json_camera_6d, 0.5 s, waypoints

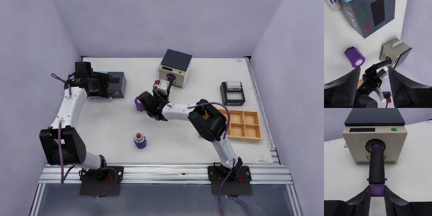R 16 -81 1036, 35 -68 64, 93 31 -18, 28. L -241 -110 931, 20 -16 97, 16 -97 -19, 59. Camera 957, -1 -47 -88
{"right": {"position": [0.016, -0.081, 1.036], "rotation": [0.079, -0.659, -0.748, 0.932, 0.315, -0.179], "gripper": 0.028}, "left": {"position": [-0.241, -0.110, 0.931], "rotation": [-0.966, -0.194, 0.171, 0.160, -0.968, -0.192], "gripper": 0.059}}

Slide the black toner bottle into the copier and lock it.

{"right": {"position": [0.018, -0.093, 1.041], "rotation": [0.079, -0.663, -0.744, 0.936, 0.306, -0.174], "gripper": 0.000}, "left": {"position": [-0.241, -0.110, 0.931], "rotation": [-0.966, -0.194, 0.171, 0.160, -0.968, -0.192], "gripper": 0.059}}
